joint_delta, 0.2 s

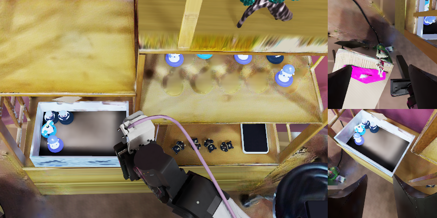R joints 55 56 61 -34 19 11, 214 -13 287, 75 49 -45, 54 -84 -3, 39. L joints 35 99 124 -93 17 33, 280 391 308, 45 -4 -89, -3 -100 3, 87. Camera -110 -6 1166, 43 -10 -90, -3 -100 9

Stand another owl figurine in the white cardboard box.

R447429493455494476499
